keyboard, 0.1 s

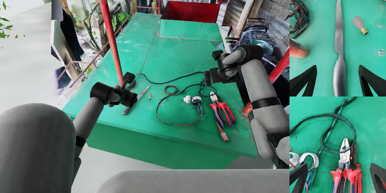R 335 437 523, 11 87 49, 99 -15 5, 89. L -73 515 492, 36 74 57, 85 0 -52, 61. Base. Camera 578, 0 72 70, 100 1 0

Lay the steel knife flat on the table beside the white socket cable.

L> x1 B 1 -1 0.0
